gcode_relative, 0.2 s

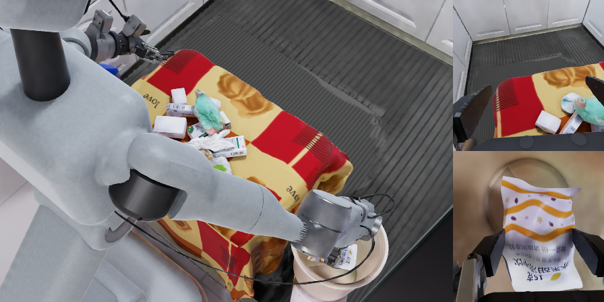R 396 -454 329, 4 2 -100, 97 22 4, 75. L 425 210 769, 81 -13 -57, -15 -99 1, 100. Camera -207 -530 1810, 39 32 -86, 63 -78 0

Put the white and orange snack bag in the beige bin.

T1 G91 G1 X-1.1 Y0.2 Z-15.7 A0.1 B-1.8 C-0.3 S64.0
